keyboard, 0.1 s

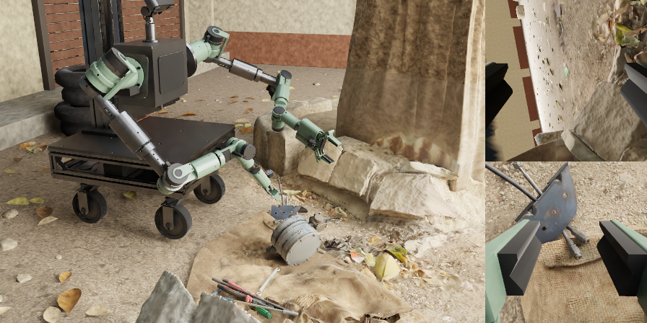R 125 800 1804, 48 77 42, 52 14 -84, 42. L 366 623 1794, 64 34 -69, -20 94 28, 74. Camera 962, 0 34 94, 100 0 0

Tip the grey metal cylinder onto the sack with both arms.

R> a9 f3 s22 i2 e7 j3 L> a12 f15 s14 e1 l1
